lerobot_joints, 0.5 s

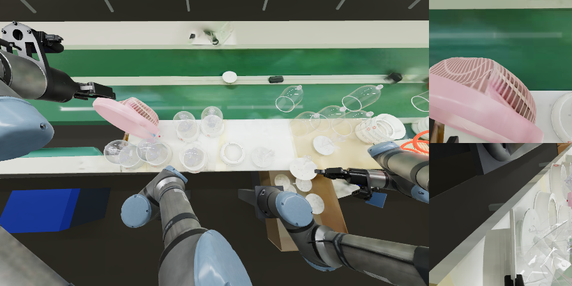R joints -152 -105 -120 -100 126 118, 147 -529 101, 22 86 -46, 21 41 89, 4. L joints -44 -53 -111 -85 71 42, 370 373 418, 46 1 -89, 1 -100 -1, 88. Camera 87 7 766, 32 -1 -95, -2 -100 1
{"right_j1.pos": -152.2, "right_j2.pos": -105.3, "right_j3.pos": -120.0, "right_j4.pos": -100.0, "right_j5.pos": 126.5, "right_j6.pos": 117.8, "right_grip.pos": 5, "left_j1.pos": -43.6, "left_j2.pos": -53.1, "left_j3.pos": -111.3, "left_j4.pos": -85.5, "left_j5.pos": 71.1, "left_j6.pos": 42.2, "left_grip.pos": 100}

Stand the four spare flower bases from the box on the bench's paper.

{"right_j1.pos": -142.3, "right_j2.pos": -108.5, "right_j3.pos": -130.4, "right_j4.pos": -86.8, "right_j5.pos": 142.8, "right_j6.pos": 118.1, "right_grip.pos": 0, "left_j1.pos": -43.6, "left_j2.pos": -53.1, "left_j3.pos": -111.3, "left_j4.pos": -85.5, "left_j5.pos": 71.1, "left_j6.pos": 42.2, "left_grip.pos": 100}
